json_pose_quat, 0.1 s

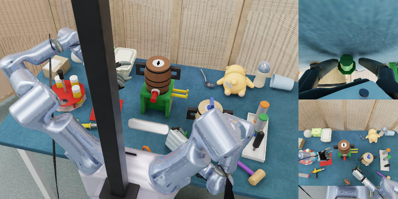R 322 -125 13, 75 -23 -62, 29 96 0, 33, tips 3 71 132, 5 128 139, -7 87 84, -25 86 81, -44 91 80. L 458 138 236, 62 -78 0, 0 0 -100, 67, tips -1 51 138, 0 138 146, 11 83 87, 29 84 82, 48 90 80. Camera -438 -171 1050, 67 17 -72, 24 -97 0
{"right": {"position": [0.322, -0.125, 0.013], "rotation": [0.430, 0.132, 0.890, -0.066], "gripper": 0.033, "thumb": [0.003, 0.071, 0.132], "index": [0.005, 0.128, 0.139], "middle": [-0.007, 0.087, 0.084], "ring": [-0.025, 0.086, 0.081], "little": [-0.044, 0.091, 0.080]}, "left": {"position": [0.458, 0.138, 0.236], "rotation": [0.231, -0.233, 0.669, -0.667], "gripper": 0.067, "thumb": [-0.001, 0.051, 0.138], "index": [0.000, 0.138, 0.146], "middle": [0.011, 0.083, 0.087], "ring": [0.029, 0.084, 0.082], "little": [0.048, 0.090, 0.080]}}

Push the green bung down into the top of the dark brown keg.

{"right": {"position": [0.324, -0.126, 0.012], "rotation": [0.431, 0.132, 0.890, -0.066], "gripper": 0.009, "thumb": [0.003, 0.077, 0.130], "index": [0.005, 0.121, 0.137]}, "left": {"rotation": [0.232, -0.233, 0.668, -0.667], "gripper": 0.075}}
